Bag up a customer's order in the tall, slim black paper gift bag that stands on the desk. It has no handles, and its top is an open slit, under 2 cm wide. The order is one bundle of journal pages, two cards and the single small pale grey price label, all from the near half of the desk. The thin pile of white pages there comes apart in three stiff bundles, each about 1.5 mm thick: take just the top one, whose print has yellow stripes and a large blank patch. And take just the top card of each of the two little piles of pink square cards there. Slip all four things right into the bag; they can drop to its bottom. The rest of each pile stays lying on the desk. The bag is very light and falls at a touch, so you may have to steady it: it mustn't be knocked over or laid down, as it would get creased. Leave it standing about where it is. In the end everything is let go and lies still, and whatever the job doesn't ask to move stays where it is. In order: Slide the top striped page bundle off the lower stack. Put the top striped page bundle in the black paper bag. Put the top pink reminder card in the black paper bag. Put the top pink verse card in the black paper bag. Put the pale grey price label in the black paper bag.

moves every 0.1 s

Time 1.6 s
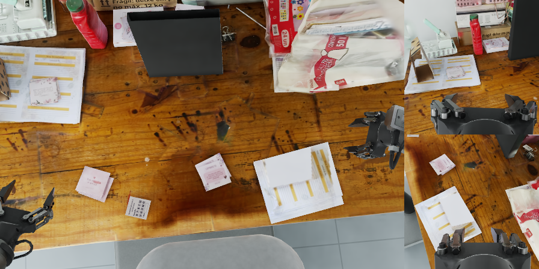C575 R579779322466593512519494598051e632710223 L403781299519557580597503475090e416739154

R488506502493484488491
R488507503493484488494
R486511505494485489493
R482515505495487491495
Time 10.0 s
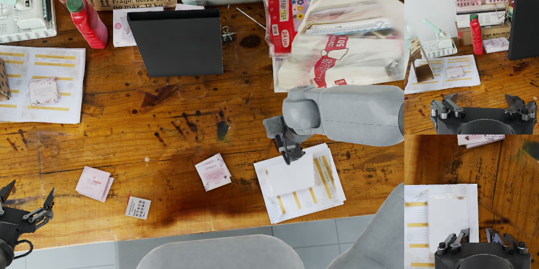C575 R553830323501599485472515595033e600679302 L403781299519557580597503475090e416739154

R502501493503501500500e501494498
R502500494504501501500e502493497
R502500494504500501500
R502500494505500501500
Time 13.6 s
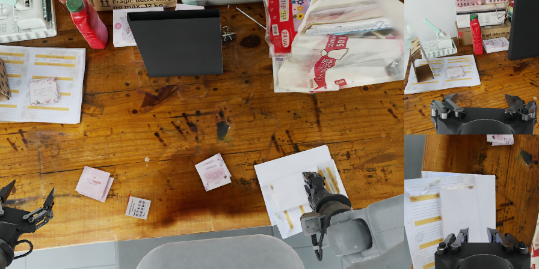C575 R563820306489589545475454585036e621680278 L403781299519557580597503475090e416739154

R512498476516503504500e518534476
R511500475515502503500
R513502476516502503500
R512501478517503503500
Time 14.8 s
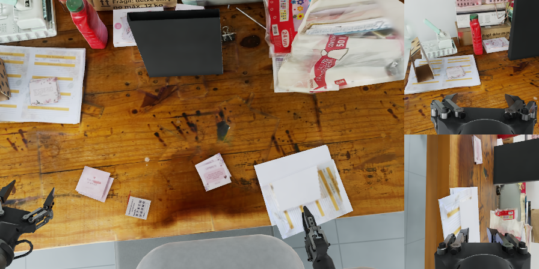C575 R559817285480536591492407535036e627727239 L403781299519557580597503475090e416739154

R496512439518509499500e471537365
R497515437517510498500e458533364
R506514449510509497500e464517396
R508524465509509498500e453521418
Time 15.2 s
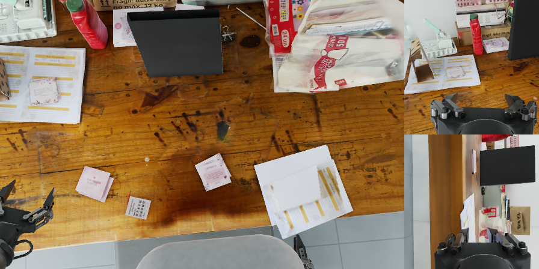C575 R556820268485517598495401516036e616739204 L403781299519557580597503475090e416739154

R500526485514506501500
R499520495510505501500
R502512506504504499500e471512477
R502505516502502499500e485506488
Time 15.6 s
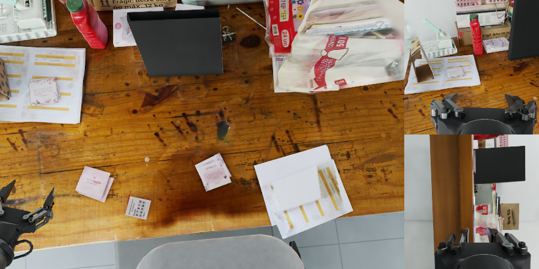C575 R554826267489505599496400505036e600747188 L403781299519557580597503475090e416739154

R504504517
R502501514
R501500513e492502493
R501498513e489500489
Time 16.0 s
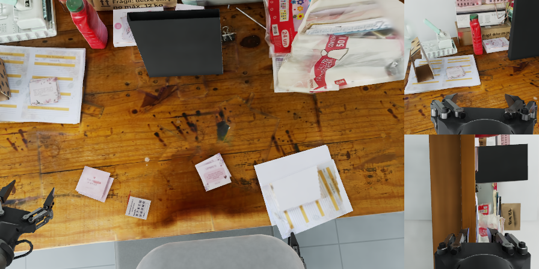C575 R554827272489505599496400505036e598747186 L403781299519557580597503475090e416739154

R504499509
R503499507
R502499507
R501499508e489501490
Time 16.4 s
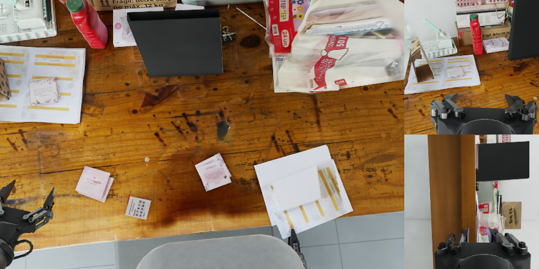C575 R554827274490505599496400505036e596747184 L403781299519557580597503475090e416739154

R502499509e487500488
R505499505
R503499503
R502499502
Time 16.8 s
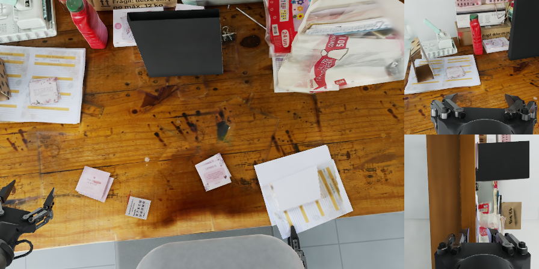C575 R554827276490505599496400505036e594747182 L403781299519557580597503475090e416739154

R502499502
R502499502
hold
hold
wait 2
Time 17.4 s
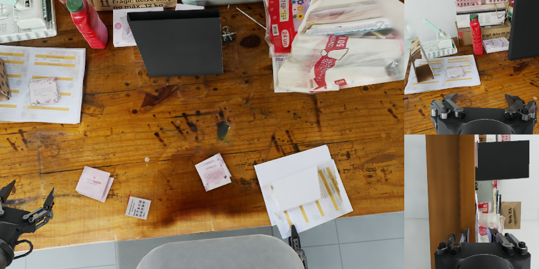C575 R555827276491505599496400504036e594747182 L403781299519557580597503475090e416739154

R500500500501500500464
R500500500501500500464
R500500500500500500476
R500500500500500500495
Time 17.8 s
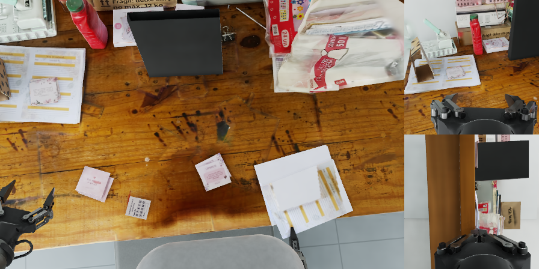C575 R555827276491504599496400504001e593747182 L403781299519557580597503475090e416739154

hold
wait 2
R500484503
R499468505
R495458513497497503500
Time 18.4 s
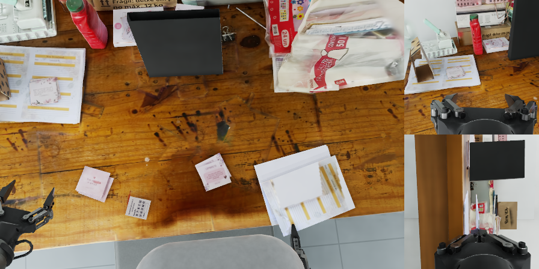C575 R554819278490505599497400505001e599741181 L403781299519557580597503475090e416739154

R492457520493495505500e536459502
R489452528491493507500e542455513
R487451531490492508500
R485450533490491508500
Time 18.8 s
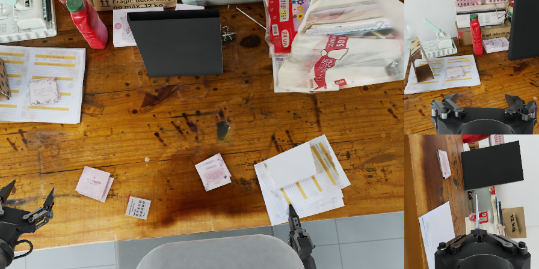C575 R550803290481518596506402520001e615724188 L403781299519557580597503475090e416739154

R484450534490490508500
R483450534490490508500
R481450533490490508500
R479451533489489508500
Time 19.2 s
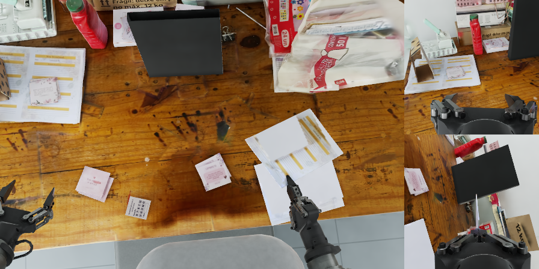C575 R546784305469530590514408536001e629705206 L403781299519557580597503475090e416739154

R476453532489488507500
R470454530489487508500
R477453532488490508500e485479445
R483446538490492507500e482502441
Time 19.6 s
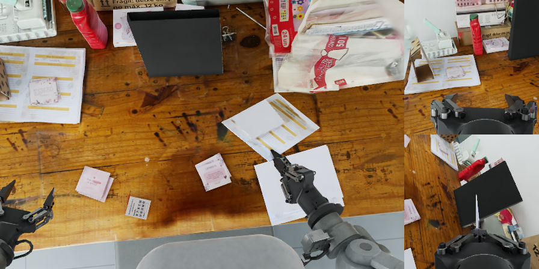C575 R535770317450542576517419557001e631691209 L403781299519557580597503475090e416739154

R487442542492494507500
R485445541493492508500
R481450537492490509500e508528526
R481454538491490508500e512525544
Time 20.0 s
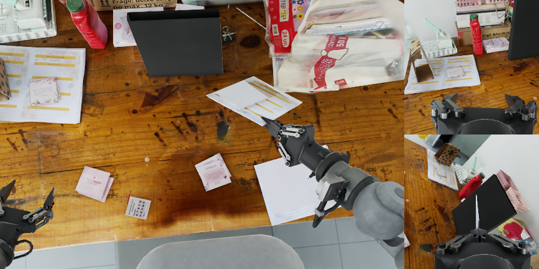C575 R528753330436547561520434573001e631699209 L403781299519557580597503475090e416739154

R480454539491490509500
R478456538491490509500
R478460537490490508500
R476461535489489508500
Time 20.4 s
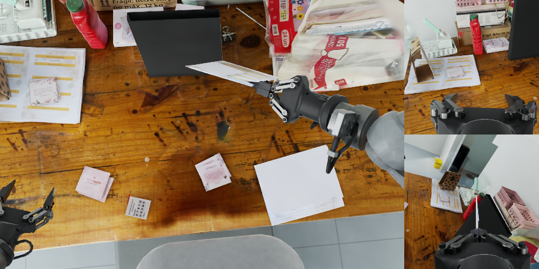C575 R519737344422546542518451585001e634699234 L403781299519557580597503475090e416739154

R476463536488490508500
R475463536488490508500
R475464535488489508500
R475465535488490508500
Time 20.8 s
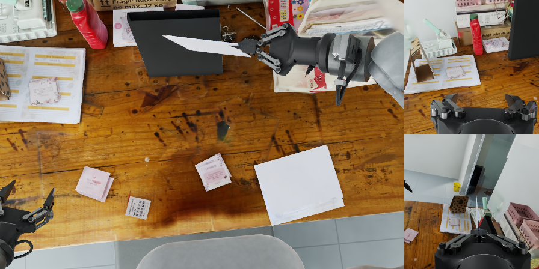C575 R510722357411541522510471595001e630689260 L403781299519557580597503475090e416739154

R475466534488490508500e473463560
R477471532488490508500e468465557
R481477533488491507500
R484484533491493505500
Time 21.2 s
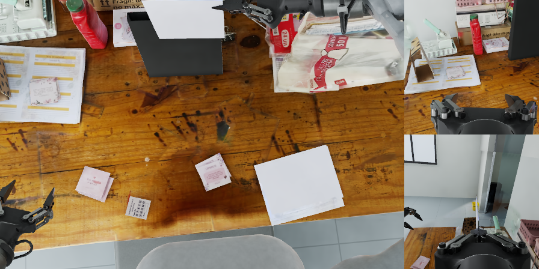C575 R502710369405531503499489599001e618679281 L403781299519557580597503475090e416739154

R486492532494495503500
R488492527496497502500
R492496518497498501500e480493520
R495500514e484494515
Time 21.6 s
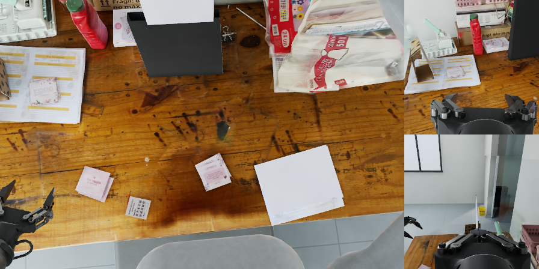C575 R498707379404528497495495600001e609677293 L403781299519557580597503475090e416739154

R498504514499499501500
R499503513498499501500
R499505511
R498502509499499500500
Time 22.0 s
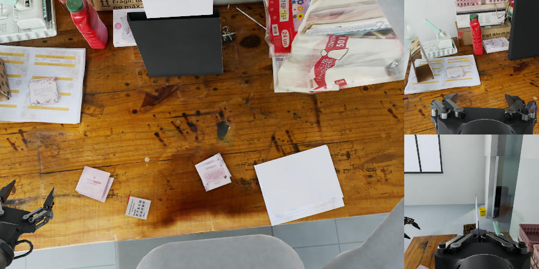C575 R498708383404527496494496600001e604677297 L403781299519557580597503475090e416739154

R498502506
R499501506499499501500
R499501505
R499502505
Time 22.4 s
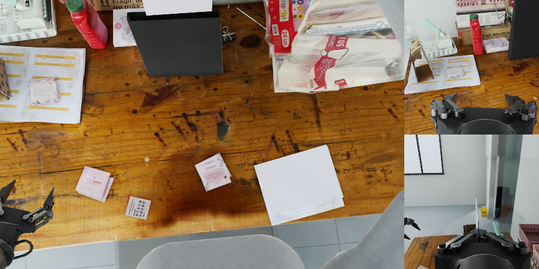C575 R498708386404527494494497600001e602677300 L403781299519557580597503475090e416739154

R499501504
R499500503
hold
hold
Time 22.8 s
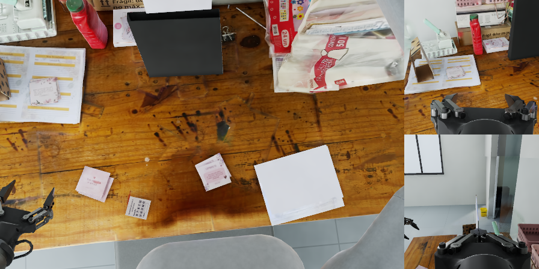C575 R498709387404526494493497600001e600678301 L403781299519557580597503475090e416739154

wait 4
R498503501499499501500
R497505502
R498513502
R499516501
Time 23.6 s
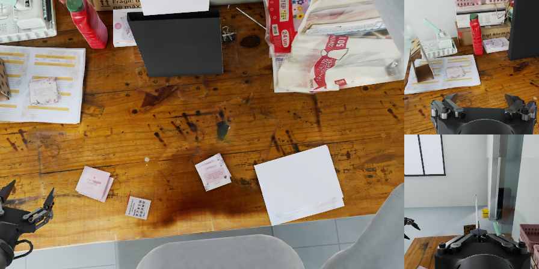C575 R497711387403525493492498600001e599679302 L403781299519557580597503475090e416739154

R500521501
R500525501
R501530500
R501532500
